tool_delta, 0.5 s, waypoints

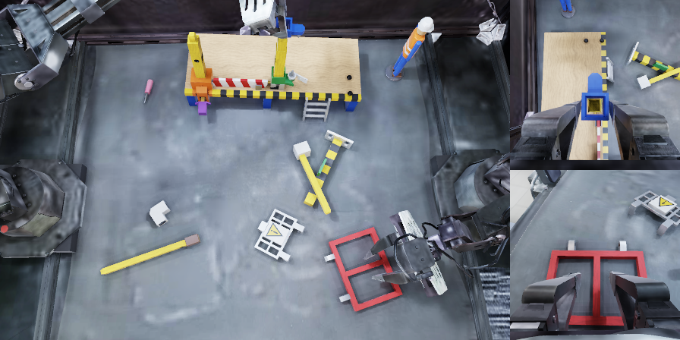R 233 740 45, -69 67 -25, -33 1 94, 31. L 51 530 437, 50 87 -2, -5 0 -100, 27. Camera 787, 0 95 31, 100 0 0

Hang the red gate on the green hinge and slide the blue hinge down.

R493502504499497500499 L500500500500500500473
